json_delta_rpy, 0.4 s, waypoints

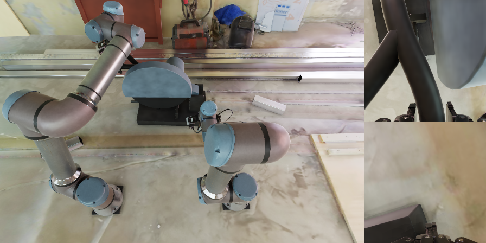R 416 -186 40, 26 2 -97, -89 40 -23, 0. L 596 253 348, -9 15 -98, -98 19 12, 40. Camera -191 -41 1084, 52 -2 -85, -3 -100 1

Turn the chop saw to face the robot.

{"right": {"position": {"x": 6.4, "y": -2.8, "z": 1.3}, "rotation": {"roll": 0.1, "pitch": -0.3, "yaw": -0.3}}, "left": {"position": {"x": -7.2, "y": 1.9, "z": 1.9}, "rotation": {"roll": -0.2, "pitch": 0.4, "yaw": 1.1}}}
